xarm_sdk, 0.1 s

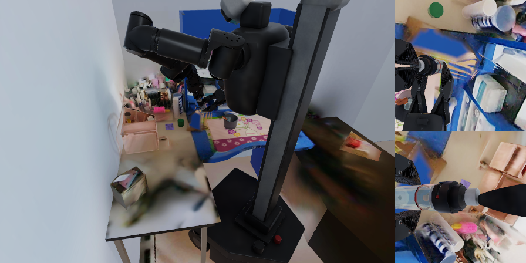R 349 -86 119, 63 51 -58, 77 -43 47, 38. L 325 -26 219, 20 -52 -83, -60 -73 32, 0. Camera -418 845 795, 54 -61 -58, -75 -66 0
right.set_servo_cartesian([349.1, -85.6, 119.5, 141.2, -41.8, 89.2])
right.set_gripper_position(349)
left.set_servo_cartesian([325.1, -26.4, 219.4, 159.0, -27.6, -29.2])
left.set_gripper_position(0)

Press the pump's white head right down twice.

right.set_servo_cartesian([349.5, -87.5, 118.3, 141.2, -41.5, 89.1])
right.set_gripper_position(0)
left.set_servo_cartesian([323.8, -23.6, 222.0, 159.1, -27.5, -29.3])
